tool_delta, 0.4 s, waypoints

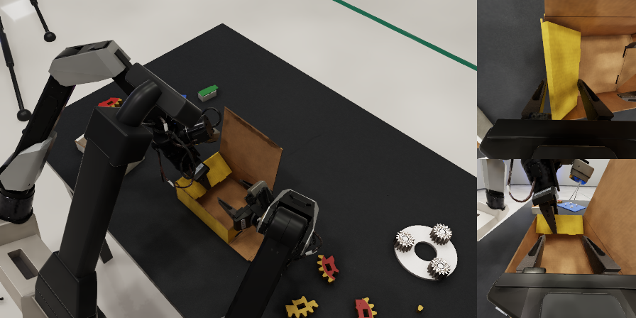R -16 893 658, -69 5 72, 72 -2 69, 70. L -94 919 722, 36 93 11, 63 -16 -76, 54. Camera 964, 0 76 65, 100 0 0

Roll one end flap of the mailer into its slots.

R500500500500500500499 L499498504502500500501
